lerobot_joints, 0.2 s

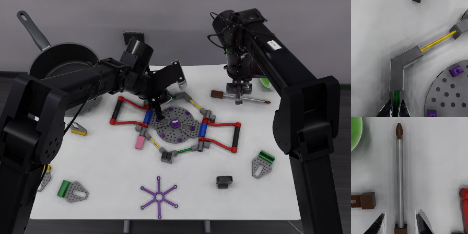R joints 17 146 128 -76 12 116, 465 -199 62, -3 -21 -98, -99 16 0, 28. L joints -27 140 100 -22 24 43, 463 -9 16, 16 -57 -81, -96 -26 -1, 6. Camera 19 -13 841, 42 -2 -91, 0 -100 2
{"right_j1.pos": 17.1, "right_j2.pos": 145.5, "right_j3.pos": 128.1, "right_j4.pos": -76.0, "right_j5.pos": 11.8, "right_j6.pos": 116.4, "right_grip.pos": 32, "left_j1.pos": -26.5, "left_j2.pos": 140.0, "left_j3.pos": 100.3, "left_j4.pos": -21.7, "left_j5.pos": 24.1, "left_j6.pos": 43.3, "left_grip.pos": 7}

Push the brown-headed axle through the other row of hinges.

{"right_j1.pos": 17.1, "right_j2.pos": 145.5, "right_j3.pos": 128.1, "right_j4.pos": -76.0, "right_j5.pos": 11.8, "right_j6.pos": 116.4, "right_grip.pos": 32, "left_j1.pos": -26.5, "left_j2.pos": 140.7, "left_j3.pos": 100.3, "left_j4.pos": -23.2, "left_j5.pos": 23.5, "left_j6.pos": 43.5, "left_grip.pos": 0}
